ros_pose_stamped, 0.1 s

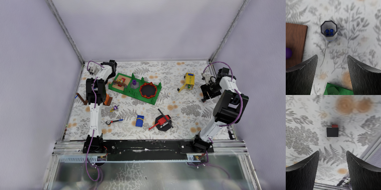R 323 -434 84, 24 9 -97, 34 -94 -1, 56. L 479 373 57, 7 81 -58, 100 -9 0, 58. Camera -170 14 965, 51 2 -86, 0 -100 -2
right_pose: {position: {x: 0.3230, y: -0.4340, z: 0.0838}, orientation: {x: -0.977, y: -0.169, z: -0.126, w: 0.026}}
right_gripper: {position: 0.0560}
left_pose: {position: {x: 0.4788, y: 0.3731, z: 0.0566}, orientation: {x: -0.656, y: -0.600, z: -0.338, w: 0.308}}
left_gripper: {position: 0.0583}

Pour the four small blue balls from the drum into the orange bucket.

right_pose: {position: {x: 0.3230, y: -0.4339, z: 0.0839}, orientation: {x: -0.977, y: -0.169, z: -0.126, w: 0.026}}
right_gripper: {position: 0.0550}
left_pose: {position: {x: 0.4767, y: 0.3907, z: 0.0706}, orientation: {x: -0.635, y: -0.590, z: -0.362, w: 0.342}}
left_gripper: {position: 0.0579}
